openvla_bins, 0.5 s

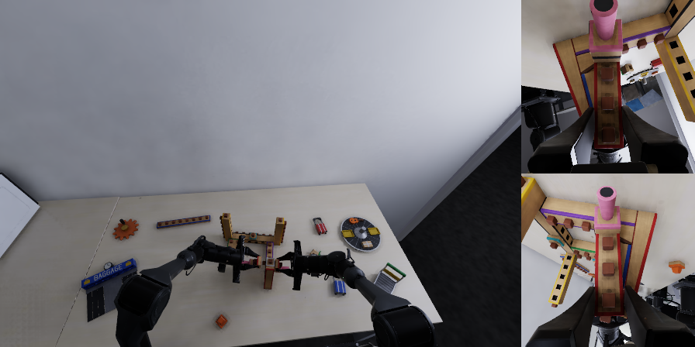R 74 341 822, -78 24 57, -10 86 -50, 31. L -20 335 837, 85 33 42, 10 -86 49, 31. Camera 971, 2 -69 -72

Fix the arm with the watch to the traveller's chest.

128 128 128 128 128 128 46 128 128 128 129 128 129 46
